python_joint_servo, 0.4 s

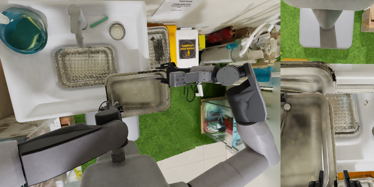R joints 61 75 -66 -104 34 18 69, 372 -195 150, 3 61 -79, 100 1 4, 35. L joints -122 19 120 -121 -23 1 -60, 242 15 135, -3 -2 -100, -8 100 -1, 35. Camera 397 20 738, -17 -21 -96, -4 -97 22
right.servo_j([1.073, 1.312, -1.153, -1.819, 0.589, 0.322, 1.203])
right.gripper.move(0.035)
left.servo_j([-2.127, 0.335, 2.097, -2.108, -0.398, 0.016, -1.053])
left.gripper.move(0.035)

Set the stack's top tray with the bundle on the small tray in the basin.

right.servo_j([1.098, 1.307, -1.214, -1.826, 0.587, 0.289, 1.175])
left.servo_j([-2.139, 0.308, 2.130, -2.104, -0.404, 0.017, -1.012])
left.gripper.move(0.034)
